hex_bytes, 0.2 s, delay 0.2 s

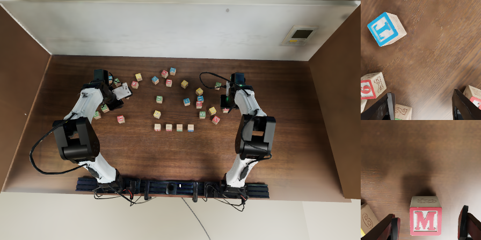R 247 879 423, 1 97 23, 100 0 -1, 55. L -323 846 423, 3 96 27, 56 21 -80, 50. Camera 933, 0 93 36, 100 0 0

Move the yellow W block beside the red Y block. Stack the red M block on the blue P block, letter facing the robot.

7C87FE7D28116CA80272774371085078A7348EC833
